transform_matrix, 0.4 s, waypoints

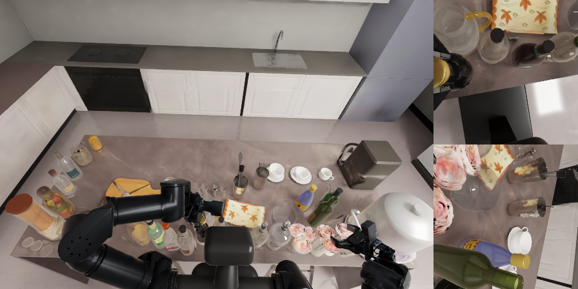R 251 -532 259, 71 41 -57, 49 -87 -3, 107. L 239 97 346, -3 -24 -97, -98 18 -2, 30. Camera -115 47 1241, 67 -1 -74, 2 -100 3
right matrix: 0.512 0.485 0.709 0.251 0.260 -0.874 0.410 -0.532 0.819 -0.026 -0.574 0.259; gripper: 0.107
left matrix: -0.177 -0.984 -0.028 0.239 -0.954 0.179 -0.241 0.097 0.242 -0.016 -0.970 0.346; gripper: 0.030

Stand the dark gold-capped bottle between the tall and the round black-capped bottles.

left matrix: -0.173 -0.984 -0.041 0.236 -0.953 0.178 -0.244 0.097 0.247 -0.003 -0.969 0.290; gripper: 0.000
